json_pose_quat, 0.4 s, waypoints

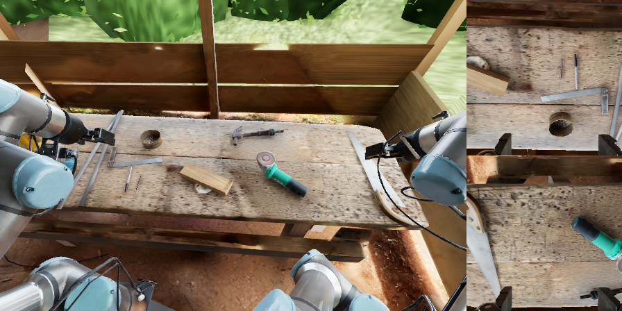R 378 -425 403, 47 2 -88, 1 100 3, 87. L 382 421 414, 48 1 -88, -2 100 0, 88. Camera -47 -17 890, 64 4 -77, 6 -100 0
{"right": {"position": [0.378, -0.425, 0.403], "rotation": [0.243, 0.008, 0.970, 0.014], "gripper": 0.087}, "left": {"position": [0.382, 0.421, 0.414], "rotation": [0.249, -0.007, 0.968, 0.004], "gripper": 0.088}}

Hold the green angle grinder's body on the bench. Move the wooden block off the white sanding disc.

{"right": {"position": [0.385, -0.417, 0.387], "rotation": [0.226, 0.075, 0.971, 0.032], "gripper": 0.080}, "left": {"position": [0.392, 0.401, 0.393], "rotation": [0.234, -0.047, 0.971, 0.004]}}
